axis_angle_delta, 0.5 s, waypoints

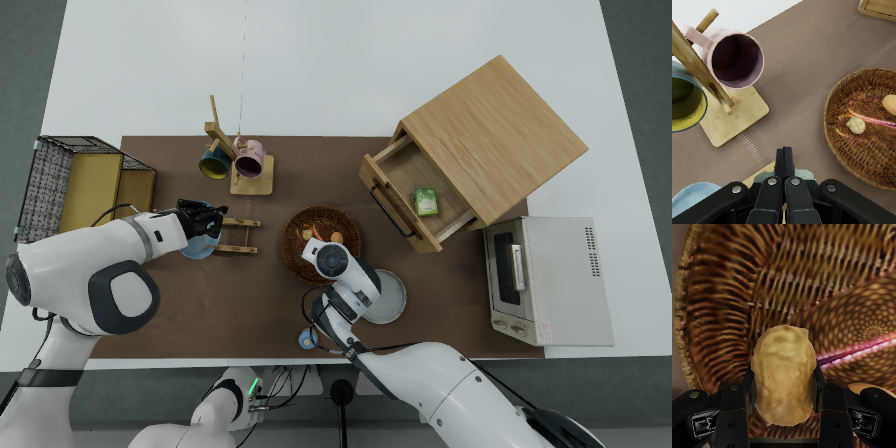R 469 16 31, -1 -1 -100, 95 31 -1, 41. L 601 304 277, 45 -35 -82, -61 -79 0, 0. Camera 465 13 868, 16 -1 -99, -1 -100 1

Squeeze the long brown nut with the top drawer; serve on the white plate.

right position: 0.0 -0.1 6.3; rotation: 0.16 -0.14 -0.98 3.3; gripper: 0.2
left position: 0.0 0.0 0.0; rotation: 0.41 -0.50 -0.77 0.1; gripper: 0.0
